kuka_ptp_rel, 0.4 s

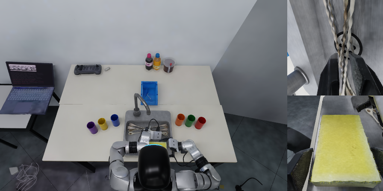R joints -10 -53 22 -10 28 -1 61, 201 -65 62, 2 92 -39, 100 -2 2, 80. L joints -61 21 -74 -11 42 78 -59, 323 15 35, 57 -8 -82, -81 12 -57, 15. Camera -86 32 1086, 54 1 -84, 0 -100 -1

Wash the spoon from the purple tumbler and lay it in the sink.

R: PTP_REL {A1 -0.26, A2 0.10, A3 0.14, A4 -0.07, A5 -0.01, A6 0.26, A7 -0.02}
R: GRIP(83.4)
L: PTP_REL {A1 0.59, A2 -0.47, A3 0.65, A4 0.67, A5 2.64, A6 -0.61, A7 -2.23}
L: GRIP(17.7)
